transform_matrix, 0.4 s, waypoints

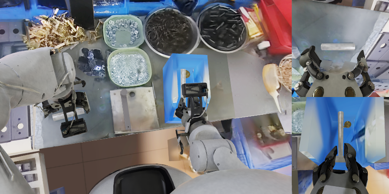R 334 -104 68, 74 -6 -67, -7 -100 1, 20. L 358 275 18, -21 -2 -98, -13 99 0, 120. Camera 177 187 877, 22 -19 -96, -16 -97 16
right matrix: 0.669 -0.067 0.741 0.334 -0.034 -0.998 -0.060 -0.104 0.743 0.015 -0.669 0.068; gripper: 0.020
left matrix: -0.969 -0.128 -0.209 0.358 -0.126 0.992 -0.023 0.275 0.210 0.004 -0.978 0.018; gripper: 0.120

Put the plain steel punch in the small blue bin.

right matrix: 0.672 -0.068 0.738 0.333 -0.036 -0.998 -0.059 -0.102 0.740 0.013 -0.672 0.066; gripper: 0.031
left matrix: -0.970 -0.130 -0.206 0.359 -0.127 0.992 -0.026 0.274 0.208 0.001 -0.978 0.010; gripper: 0.121
